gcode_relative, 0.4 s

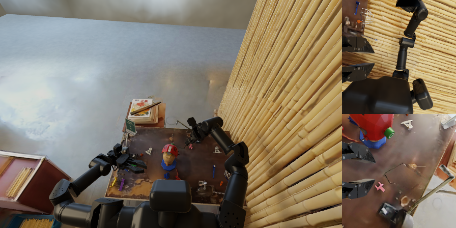R 579 -139 150, 14 26 -95, 52 -84 -15, 41. L 288 159 313, -33 -93 16, -89 36 28, 25. Camera -99 -3 1261, 66 1 -75, 5 -100 2

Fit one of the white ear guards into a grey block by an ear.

T1 G91 G1 X4.4 Y-34.6 Z-12.4 A-7.7 B0.3 C14.4 S41.9
T2 G91 G1 X0.0 Y0.0 Z0.0 A0.0 B0.0 C0.0 S25.6
